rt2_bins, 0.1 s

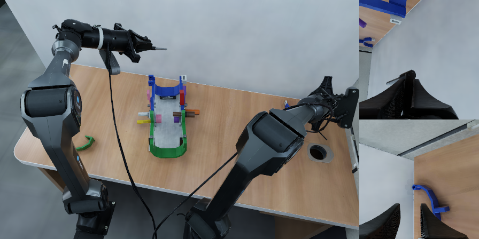R 443 -466 119, 61 -38 -69, -74 3 -67, 25. L 453 107 253, 55 -70 -46, 79 62 0, 11. Camera -178 -117 807, 56 11 -82, 20 -98 1

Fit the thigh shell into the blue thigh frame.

0 126 127 124 140 126 120 183 128 128 128 128 128 128 255
